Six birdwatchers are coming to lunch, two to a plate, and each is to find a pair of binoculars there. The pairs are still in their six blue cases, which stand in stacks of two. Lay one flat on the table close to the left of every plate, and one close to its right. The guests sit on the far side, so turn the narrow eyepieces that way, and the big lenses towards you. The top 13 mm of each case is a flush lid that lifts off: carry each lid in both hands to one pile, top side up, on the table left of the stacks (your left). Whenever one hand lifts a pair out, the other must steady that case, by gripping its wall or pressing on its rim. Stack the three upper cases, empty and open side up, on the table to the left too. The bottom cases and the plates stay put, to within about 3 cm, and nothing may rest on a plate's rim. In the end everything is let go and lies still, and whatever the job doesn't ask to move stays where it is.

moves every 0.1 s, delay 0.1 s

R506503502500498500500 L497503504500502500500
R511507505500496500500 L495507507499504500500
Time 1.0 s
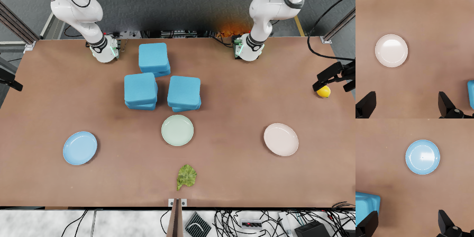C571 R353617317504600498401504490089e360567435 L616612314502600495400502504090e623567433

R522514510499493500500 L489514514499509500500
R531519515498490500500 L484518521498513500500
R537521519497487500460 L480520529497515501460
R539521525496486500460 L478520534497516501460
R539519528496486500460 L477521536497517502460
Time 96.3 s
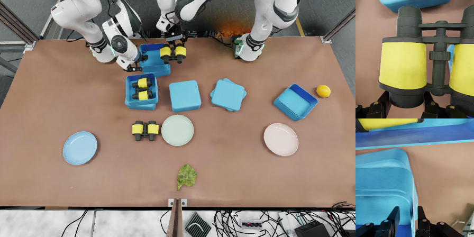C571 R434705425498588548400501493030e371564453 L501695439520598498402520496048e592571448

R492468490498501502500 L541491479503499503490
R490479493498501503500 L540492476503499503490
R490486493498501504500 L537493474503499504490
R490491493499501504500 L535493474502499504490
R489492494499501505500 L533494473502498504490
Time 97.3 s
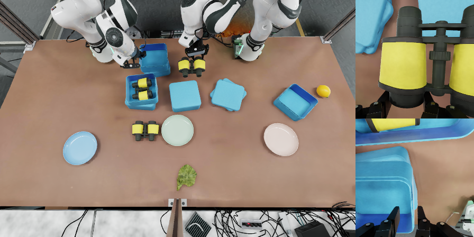C571 R433696423498588547400501494030e366564459 L529698417521598499402521497048e608565452

R498498500 L525495467502499504490
L524496466501499504490
R500501501 L521497463501500504490
R500502502 L520498461500500504490
R500502502 L519498458499501503490
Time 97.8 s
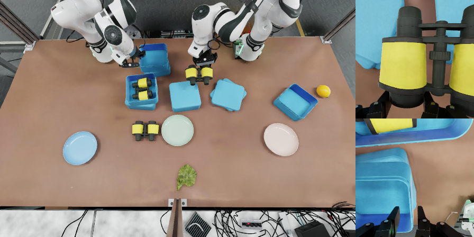C571 R433695422497589546400500494030e365564460 L540701404520598501402520497048e611564451

R500502502 L519499456
R500502502 L517500456
R500502502 L516502455
R500502502 L514505454
R500502501 L512507452
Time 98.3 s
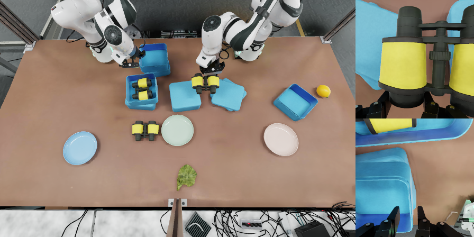C571 R432695422497588547400500494030e365564460 L549702390519598500402519497048e612565448

L509508450
L505508448
L502508446
L501509444
L500509443
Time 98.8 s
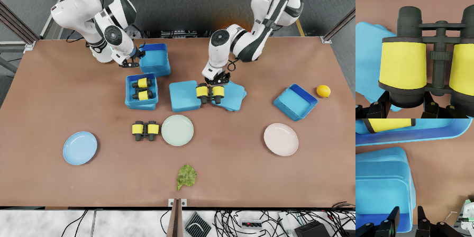C571 R432695423497588547400500494030e366564460 L555706375518598500402518497048e609566441

L500510442
L500510442
L501510442500501500490
L501511442
L501512442
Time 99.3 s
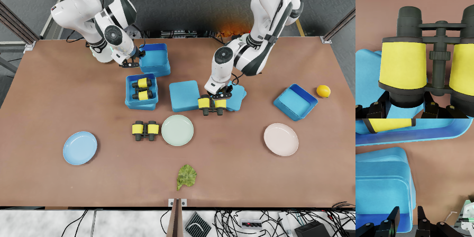C571 R432695422497588547400500494030e366564460 L558710358518598501402518498048e604571430

L500515444
L499518445
L498522446
L497525447499501500490
L497527451
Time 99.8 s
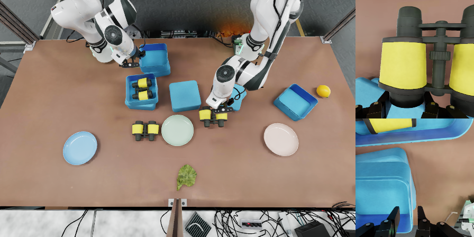C571 R432695422497589546400500494030e366564460 L559717343518598502402518498048e600577419

L496525456
L496520464
L496517472
L497514478
L498511482
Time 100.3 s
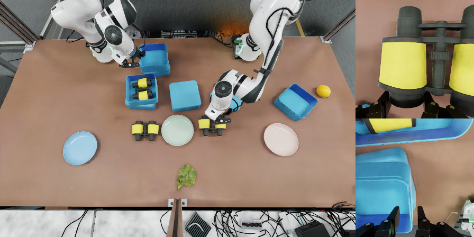C571 R432695422497589546400500494030e366564460 L559727333518598502402518498048e596585410

L499508485
L499507486
L499506486
L499506486
L499505486
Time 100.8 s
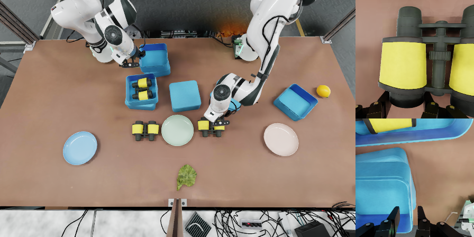C571 R432695422497589546400500494030e366564460 L559732332518598502402518498048e594588408

L499504486
L500503486
L500503486
L500503487
L500502487
L500502487
L500502487
L500502487
L500502489
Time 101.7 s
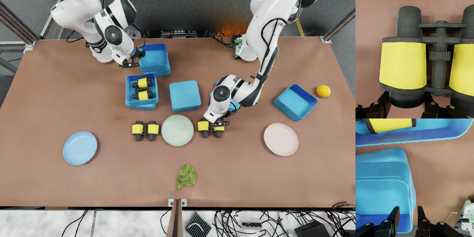C571 R432695422497589546400500494030e366564460 L558733331517598502402517498048e594589407

L499501492
L499501496
hold
hold
L500500503
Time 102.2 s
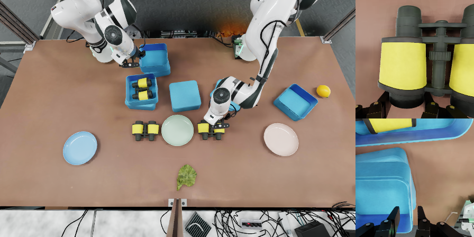C571 R432695422497589546400500494030e366564460 L558733328518598500402518499048e593590406

L500500503
L500500503
L500500503
L500500503
L500500503
L500500503
L500500503
R494497500 L500500503500500500517
R488494500 L500500503500500500517
R476488500 L500500502500500500517
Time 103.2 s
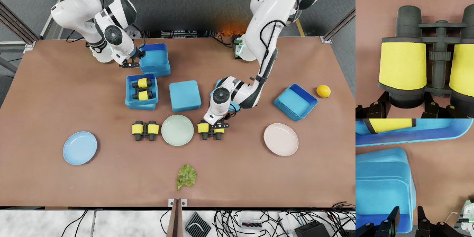C571 R432695422497589546400500494030e365564460 L558733328518598500402518499050e593590406

R464481500 L500499502500500500511
R456476500 L499488501
R451472499 L498478501
R459476499497500501500 L494465505
R468482500496499501500 L491454510
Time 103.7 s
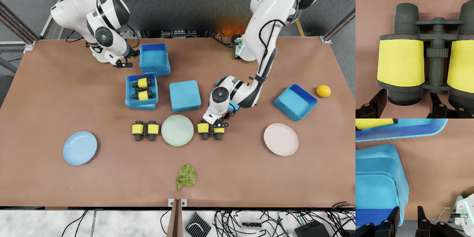C571 R424692422499587549400502495030e362564464 L557733329518598500402518500064e593590407

R477488501497499502500 L485453519501499501500
R482492501497498502500 L480456528502498502500
R484493500498498503500 L477465536503497503478
R485493499498498503500 L475472541504497503478
R485493499498498503500 L473477543504497504479
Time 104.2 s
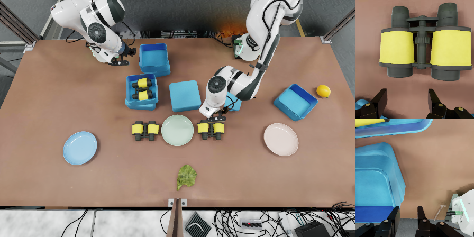C571 R421690423499587549400502495030e358564469 L551720334518598500402518501055e594584413

R488493499 L473480543504497504495
R492494499 L472481543504496504500
R495496499 L473482543504496503500
R497499500 L472481543504496503500
L472481543504497503500
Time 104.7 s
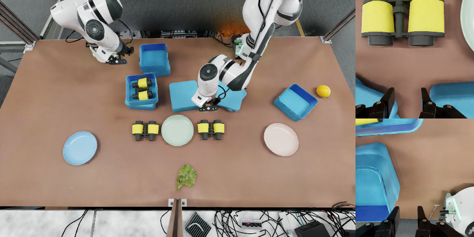C571 R418688422497588547400500493030e357565472 L540716348515599503401515500042e593580419

L472481543504497504500
L472481543504496504500
R502501499 L473481543504496504500
R502501499 L473481542504496503500
R502501499 L473481542504497503500
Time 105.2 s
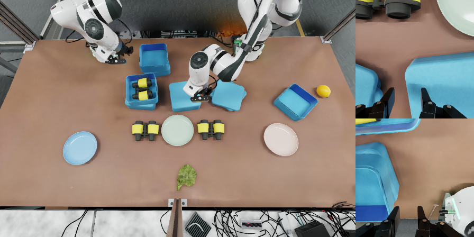C571 R417688422497588547400500493030e356565472 L528712361512599506401512500042e592578424

R502501499 L473481542504497503500
R502501499 L472481542504497503500
R502501499 L473481542504496503500
R502501499 L473481542504496503500
R502501499 L473481541504496504500
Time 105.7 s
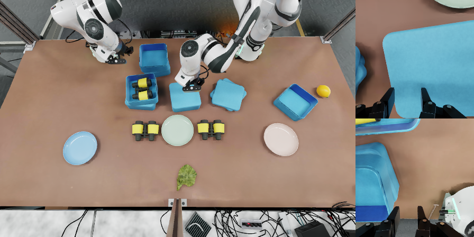C571 R417688422497588547400500494030e356565472 L517709375510599509401510499042e591577428

R502501499 L472480541504497504500
R502501499 L472480540504497503500
R502501499 L472480540504497503500
R502501499 L471480540504497503500
R502501499 L470480539504497503500
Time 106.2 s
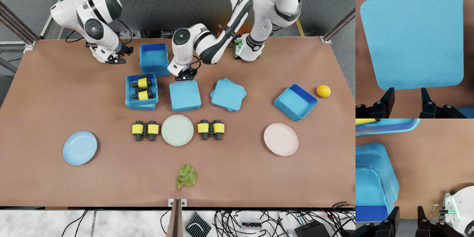C571 R417688422497588547400500494030e356565472 L507705389507599512400507499042e590576431

R502501499 L469479539504496503500
R502501499 L469479538505496503500
L469479538505497503500
L468479538505497503500
L468480538505497503500
